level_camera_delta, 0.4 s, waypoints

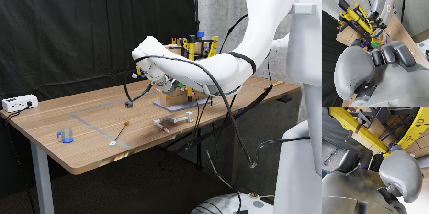R 133 326 1448, -56 -9 82, 83 0 56, 19, tips -78 -148 222, -76 -176 223, -38 -138 130, -17 -140 127, 0 -149 119. L 46 289 1321, 59 -29 75, 13 95 27, 12, tips -51 160 216, -53 182 218, -22 149 125, -2 151 121, 15 158 110. Camera 496, 0 32 95, 100 0 0

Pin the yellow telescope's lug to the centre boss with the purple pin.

R500495500500500500481t500500500i500500500 L500500500500500500488t500500500i500500500l500500500
